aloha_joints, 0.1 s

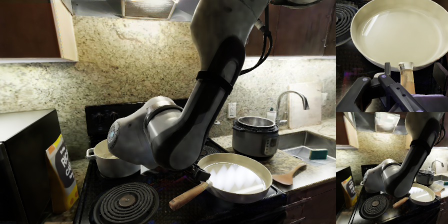R joints 15 16 26 -133 -50 102 -20, 388 118 190, 10 -79 -60, -99 -12 -1, 64. Camera -4 434 534, 86 -44 -26, -46 -89 -3
[0.268, 0.287, 0.446, -2.323, -0.881, 1.787, -0.348, 0.73]

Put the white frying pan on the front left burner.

[0.265, 0.312, 0.438, -2.322, -0.895, 1.803, -0.342, 0.73]
